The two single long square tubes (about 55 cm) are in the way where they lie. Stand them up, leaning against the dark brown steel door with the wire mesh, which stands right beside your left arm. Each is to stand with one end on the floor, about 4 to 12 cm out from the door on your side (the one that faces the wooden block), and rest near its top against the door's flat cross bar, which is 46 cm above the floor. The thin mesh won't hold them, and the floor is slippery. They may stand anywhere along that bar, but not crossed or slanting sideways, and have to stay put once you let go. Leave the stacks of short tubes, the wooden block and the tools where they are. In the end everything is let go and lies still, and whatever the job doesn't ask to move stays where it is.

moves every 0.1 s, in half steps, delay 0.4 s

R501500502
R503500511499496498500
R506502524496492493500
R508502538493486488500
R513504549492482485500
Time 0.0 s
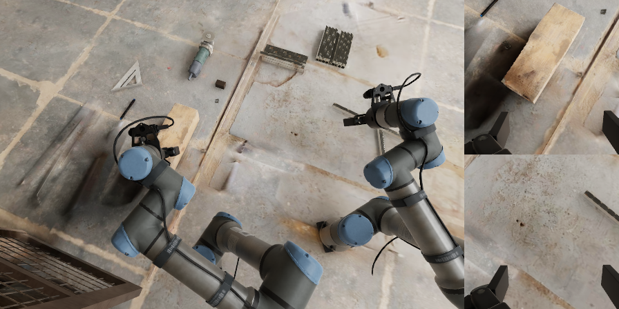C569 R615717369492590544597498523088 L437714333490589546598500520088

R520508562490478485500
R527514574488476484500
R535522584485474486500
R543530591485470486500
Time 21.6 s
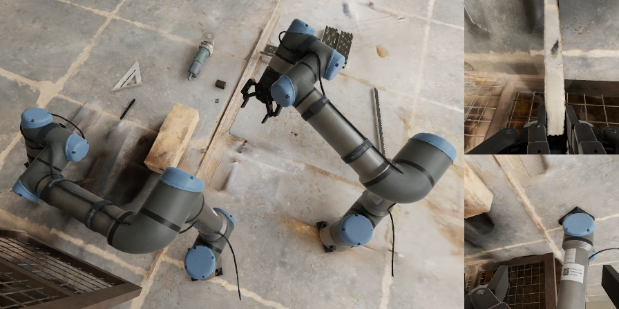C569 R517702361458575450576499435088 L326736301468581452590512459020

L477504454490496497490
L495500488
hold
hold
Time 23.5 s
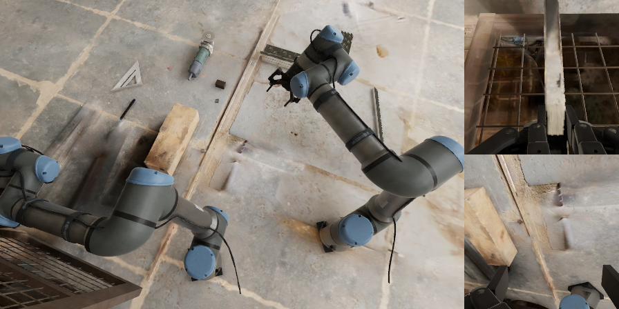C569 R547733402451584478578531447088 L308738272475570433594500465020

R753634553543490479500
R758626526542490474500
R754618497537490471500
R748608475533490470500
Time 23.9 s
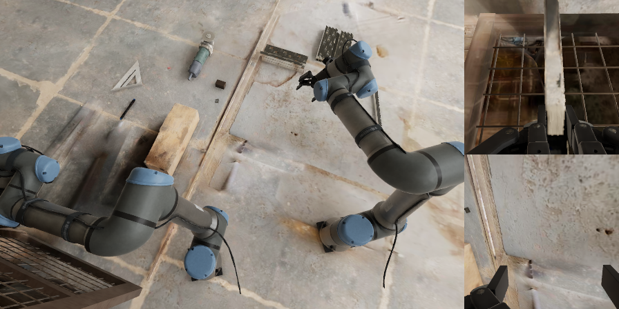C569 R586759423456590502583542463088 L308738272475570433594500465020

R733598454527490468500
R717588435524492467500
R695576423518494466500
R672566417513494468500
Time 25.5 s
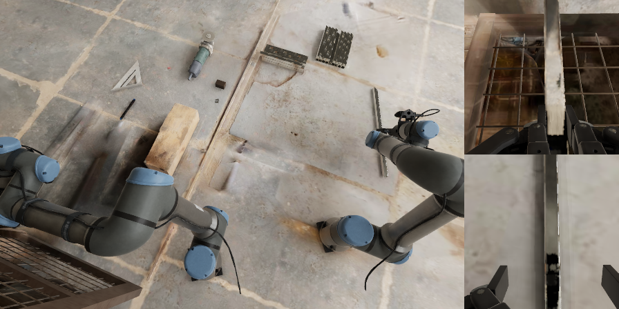C569 R697805400503591540600500491088 L308738272475570433594500465020

R500518506508500500491 L494514484
R500520506508500500491 L492516483
R500524508510500501484 L491520479
R499526510511500499492 L489522478
R500520508506500500492 L492516485
R500520506506500500492 L494514490
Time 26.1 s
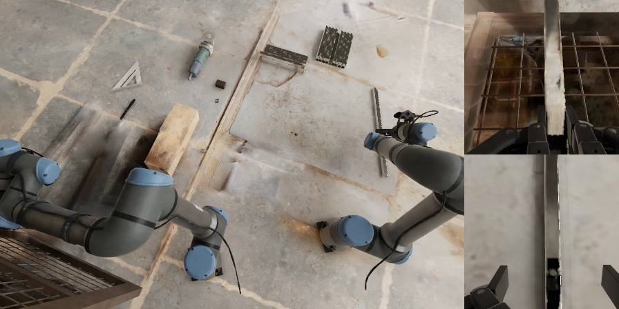C569 R697807401504590543600500491084 L307740270475570433594500465020

R500522508508500500492 L496510493
R501530513513500499485 L496512491
R501530511513502499492 L498508493
R500522508508502500460 L499506498
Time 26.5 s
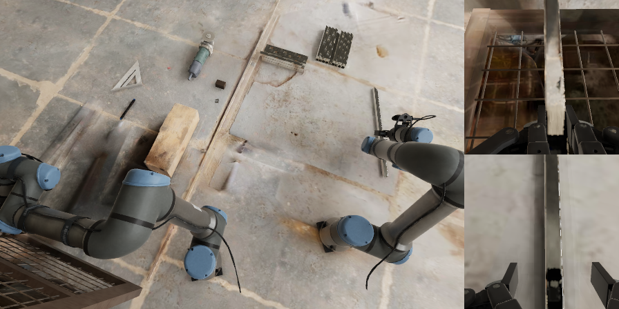C569 R698811402504588548600500491071 L306743266475570433594500465020

R499514504502500501460
R499506502500500500460 L499500502499500502540
R499502502500500500460 L499500502499500502540
R500500500500500500476 L499498502500500500540
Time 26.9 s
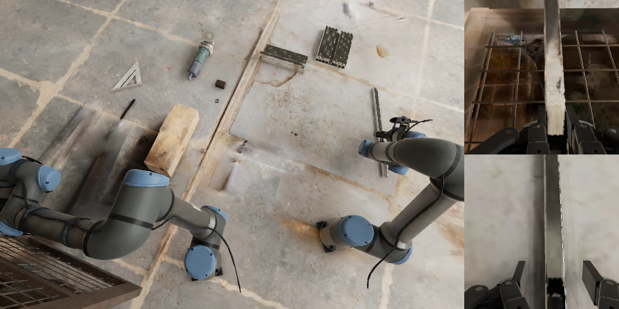C569 R698816404505584554600500491057 L305745265475570433594500465020

R498500499500500500480 L499498504502500501540
R498500499500500500480 L502492509502502501540
R500500500500500500480 L503488513502500501536
R500492500 L507480519500500500524
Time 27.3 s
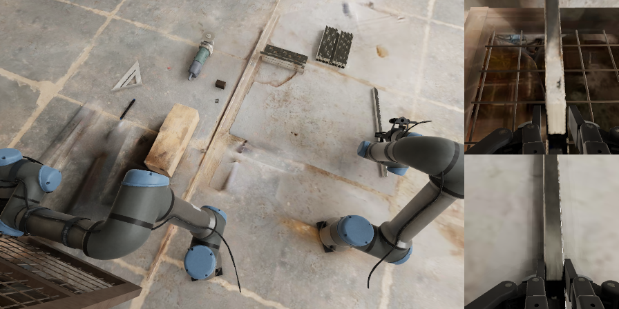C569 R698817405505584555600500491020 L305745265475570433594500465035

R500486500 L506474522500500500513
R501482498 L507476521
R500474500 L507472521
R500468500 L509474521
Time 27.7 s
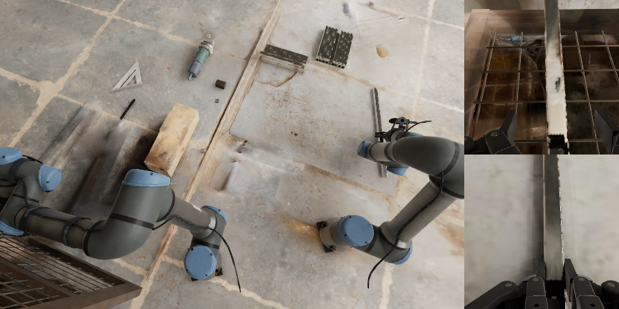C569 R698817405505584554600500491020 L306744266475570433594500465081

R500466500 L507472521
R500466500498500499490 L507472521
R501464502 L507472521
R501464502 L507474521
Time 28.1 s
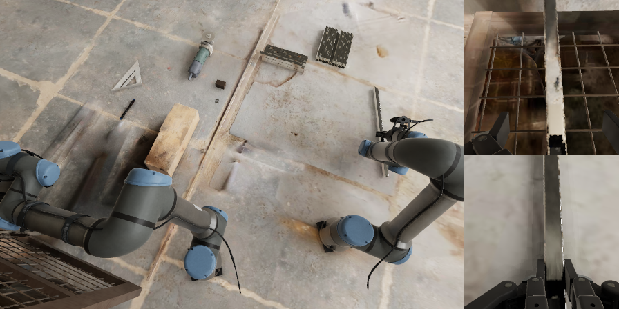C569 R698814405505584554600500491020 L307740269475570433593499464088

R501472502500500500490 L505480514
R499478502 L504486509
R499482502498500501490 L502490507
R499484502 L502490507
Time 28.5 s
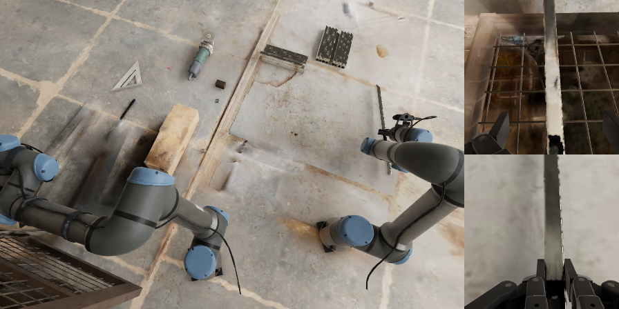C569 R698808404505585553600500491020 L308736273475570433593499464088

R501484502 L501490504
R501486502 L501492504
R499486502 L501492504
R500488500 L501492504
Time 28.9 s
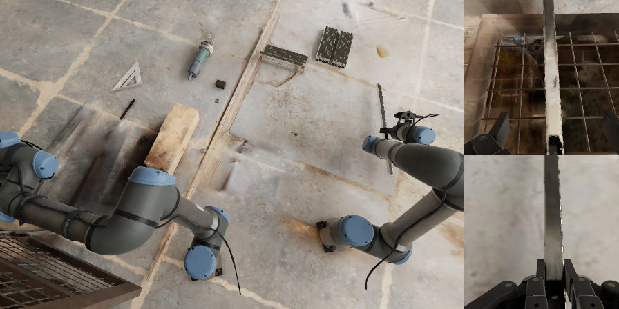C569 R698805404505585552600500491020 L309734275475570433593499464088

R499488502 L501492504
R499492502498500499490 L501492504
R499490502 L501494502
R501490502 L499494502
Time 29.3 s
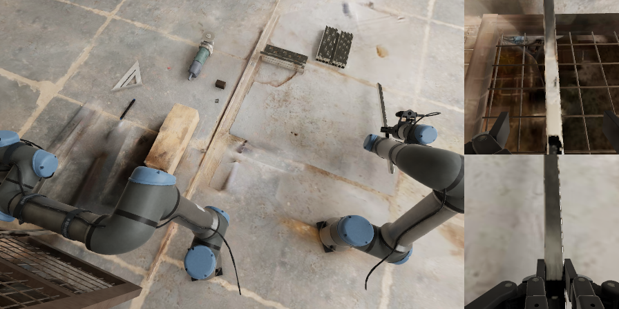C569 R698803405504586552600500491020 L309734275475570433593499464088

R501490502 L500494500
R501490502 L499496502
R500490500
R500488500
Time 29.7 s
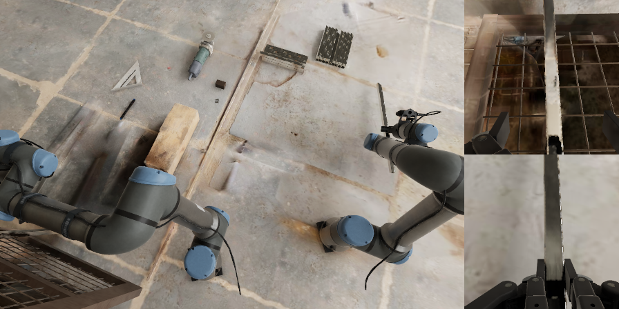C569 R698802404505586550600500491020 L309733275475570433593499464088

R500490500
R500490500
R501492502
R501490502498500499490
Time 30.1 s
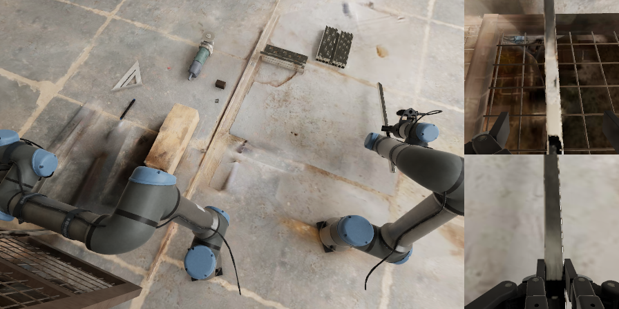C569 R698801405505586551600500491020 L309733275475570433593499464088

R501492502
R500494500
R499496502
R499496502
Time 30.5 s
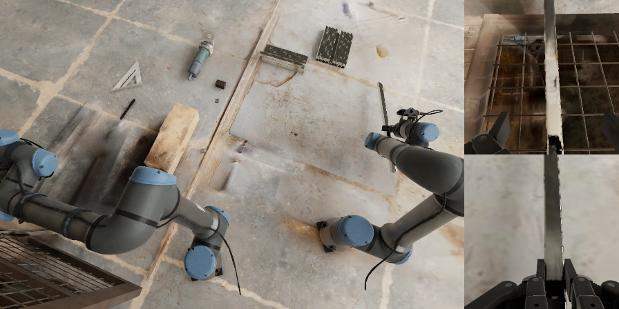C569 R698800404505586550600500491020 L309733276475570433593499464088

hold
hold
hold
hold
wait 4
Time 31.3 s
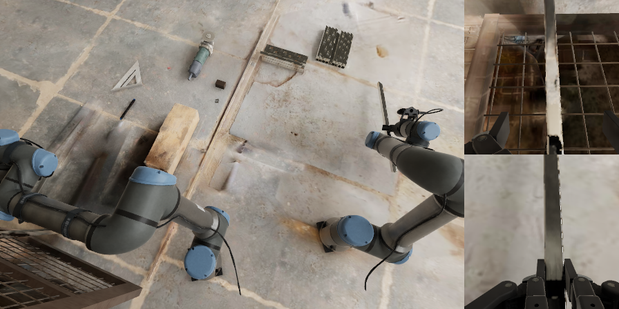C569 R698800405505587550600500491020 L309733276475570433593500464088

R495498505500496500490
R474494518500488500490
R444486538498476501490
R409476558496462501490
R376466572494450500490
R346458578492440498490
R315446577492432500490
R290434571494422500490
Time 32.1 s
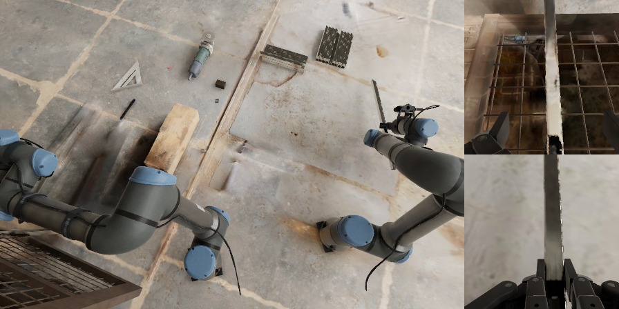C569 R691798409500587549600500500020 L309733276475570433593500464088

R265422555495416503490
R247412536495410503490
R231402511495408505490
R227392483496406505490
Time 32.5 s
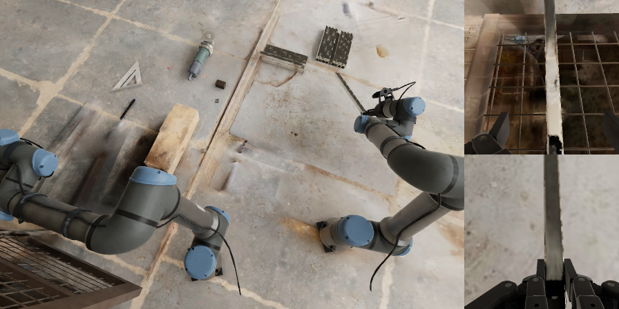C569 R662790423482589541592500538020 L309733276475570433593500464088

R225382451497404510490
R233374422499404512490
R246370397498406514490
R267370375500412515490
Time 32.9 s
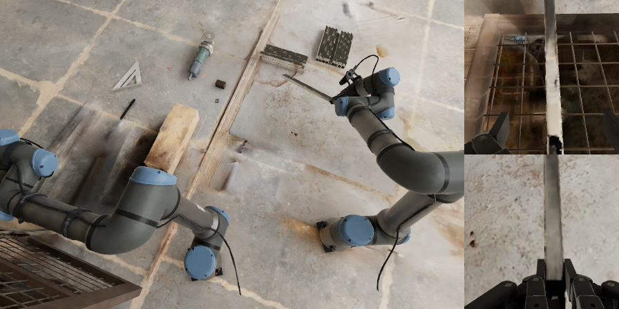C569 R616774428462590522557504582020 L309733276475570433593500464088

R289368357500416516490
R315372345499420518490
R341376340497426518490
R371386344497434518490
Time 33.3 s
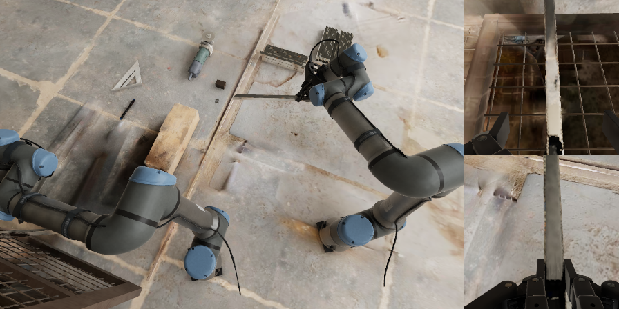C569 R568751414450587494500507600020 L309733276475570433593500464088

R397396353496442515490
R422410369496450513490
R443426391497462512490
R461446417497472510490
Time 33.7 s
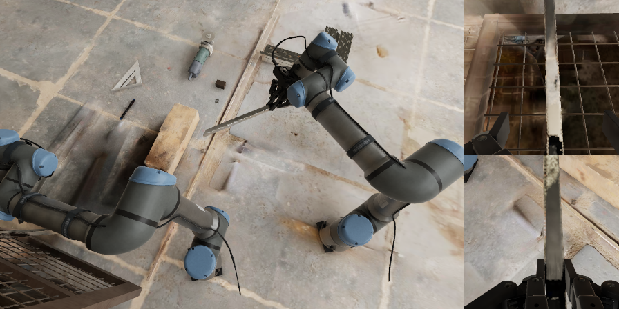C569 R535728386451581468451505587020 L309733276475570433593500464088

R478468450498484506490
R489486478499492504490
R497496495
hold
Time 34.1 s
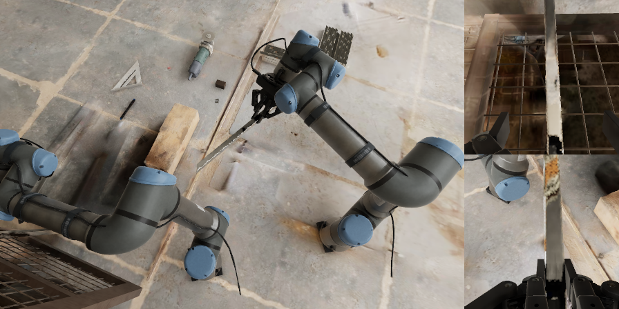C569 R521712363456576452427501569020 L309733276475570433593500464088

hold
hold
L508498515504500501500
L530492558511504505500
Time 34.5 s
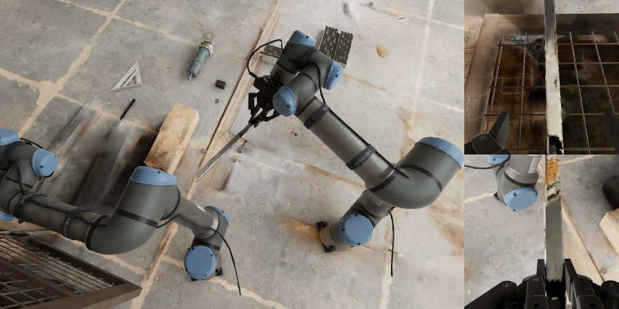C569 R519709358457575450424500565020 L309733276475570433593500464088

L566484622523510506500
L610478682535514508500
L659472727546518505500
L712464754555520503500
L653476667537514500500
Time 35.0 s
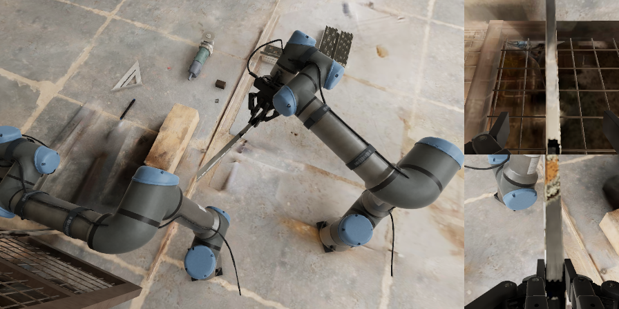C569 R519709358457575450424500565020 L312732282472573437593503463088

L687470664541514495500
L746462676549518487500
L723464655542516489500
L745460628540516482500
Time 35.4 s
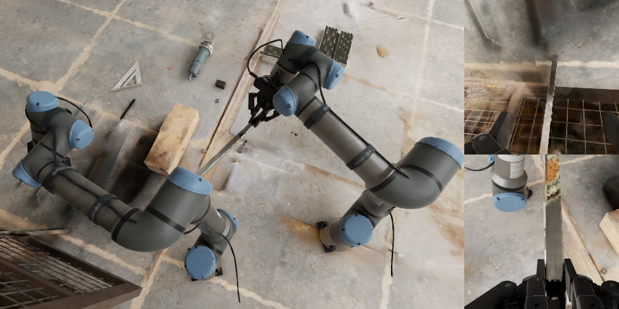C569 R519709358457575449424500565020 L342726322464586464588518456088

L799452614542520474500
L764456596537518477500
L767454555535516472500
L800448527533518463500
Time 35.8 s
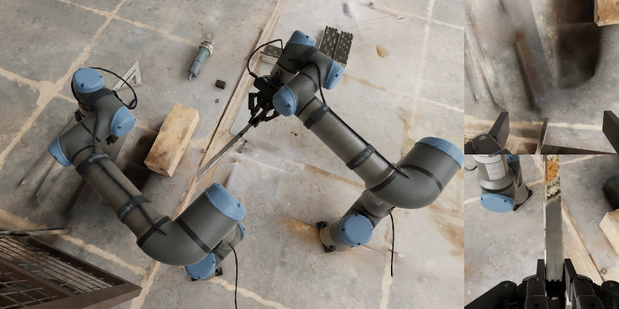C569 R519709358457575449424500565020 L379719350467594491585525454088

L766452520527518468500
L740454487520518466500
L747450460518518464500
L718456461515516467500
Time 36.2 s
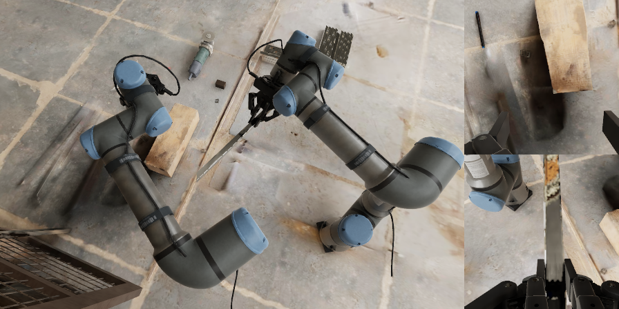C569 R519709358457575449424500565020 L429711366484597518584523450088

L676462447510514472500
L660466438506514472500
L683458424507516469500
L608476449503510480500
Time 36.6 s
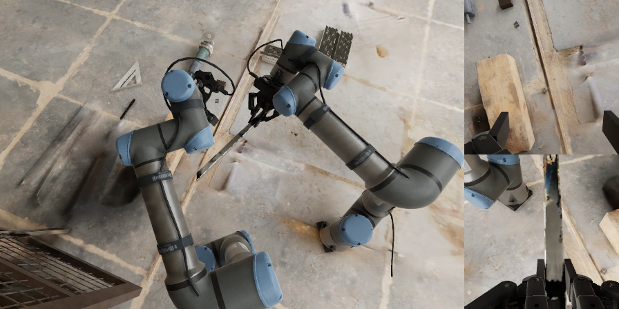C569 R519709358457575449424500565020 L479700363509594533581512443088

L546492477500504492500
L510502494
hold
hold
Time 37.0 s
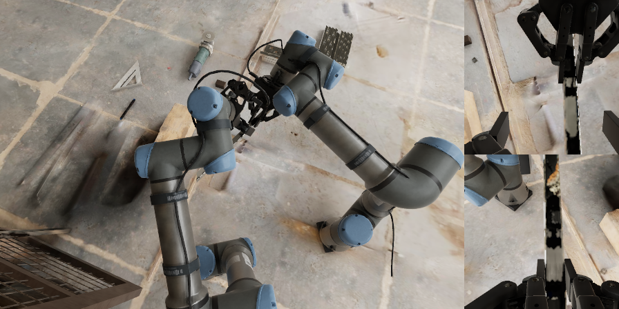C569 R519709358457575449424500565020 L508693352528589536577501436088

hold
hold
hold
L499508502
